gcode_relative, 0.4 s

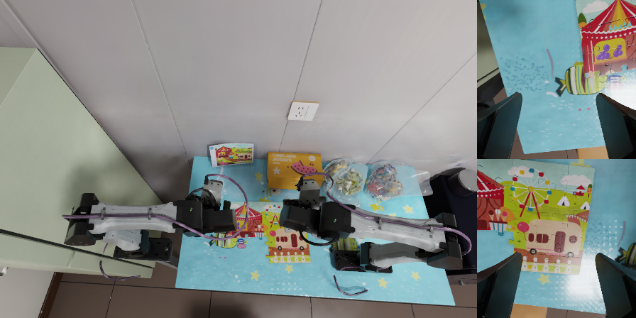R 100 -150 166, 52 8 -85, 15 -99 0, 79. L 90 150 148, 51 -7 -85, -14 -99 0, 80. Camera -126 46 1001, 47 2 -88, 6 -100 1

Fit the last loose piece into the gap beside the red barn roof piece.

M2
